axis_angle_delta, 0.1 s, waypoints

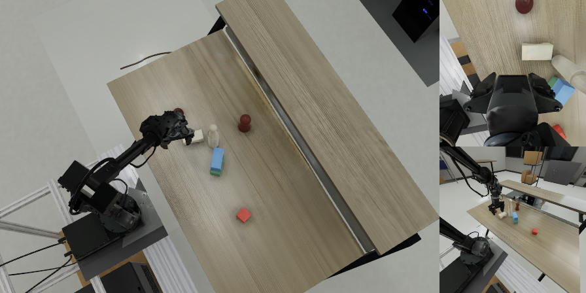R 213 99 97, -2 1 -100, 96 -29 -2, 49. Camera 150 -235 1105, 15 25 -96, 87 -49 1

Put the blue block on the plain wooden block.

position: 4.4 -7.4 1.2; rotation: -0.04 -0.07 -1.00 11.6; gripper: 5.0
